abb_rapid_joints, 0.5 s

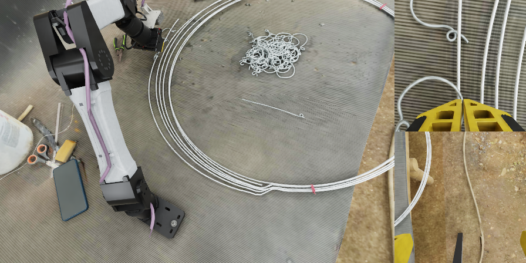R joints -13 77 96 -83 -6 -11, 276 -336 306, 46 0 -89, -1 -100 0, 94. L joints 32 134 108 -44 9 21, 460 550 29, 36 5 -93, 17 -99 1, 1. Camera 53 14 568, 29 40 -87, 47 -85 -24
T_ROB_R: MoveAbsJ [-13.2,77.3,96.5,-82.6,-5.7,-10.8], vmax, fine, tool0;
T_ROB_R: g_MoveTo 94.4;
T_ROB_L: MoveAbsJ [32.1,134.0,107.7,-44.2,8.7,21.0], vmax, fine, tool0;
T_ROB_L: g_MoveTo 1.4;

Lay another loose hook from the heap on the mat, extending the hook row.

T_ROB_L: MoveAbsJ [32.6,135.8,107.8,-42.8,8.2,21.1], vmax, fine, tool0;
T_ROB_L: g_MoveTo 20.8;
